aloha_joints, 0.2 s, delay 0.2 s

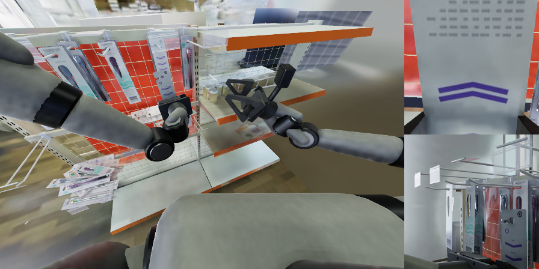R joints 49 113 65 -149 111 -37 -35, 377 -16 1070, 15 90 41, 99 -16 0, 89. L joints -107 46 -128 -125 -94 56 -85, 475 179 981, 90 41 -13, -42 90 -8, 48. Torso joints 619. Base. Camera 64 61 1222, 69 0 -72, -1 -100 0
[-1.865, 0.798, -2.232, -2.189, -1.632, 0.979, -1.478, 0.54, 0.854, 1.969, 1.143, -2.607, 1.932, -0.646, -0.604, 0.99, 0.619, 0.000, 0.000, 0.000]

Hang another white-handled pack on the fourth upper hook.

[-1.939, 0.866, -2.203, -2.214, -1.678, 0.844, -1.453, 0.48, 0.854, 1.969, 1.143, -2.607, 1.932, -0.646, -0.604, 0.99, 0.619, 0.000, 0.000, 0.000]
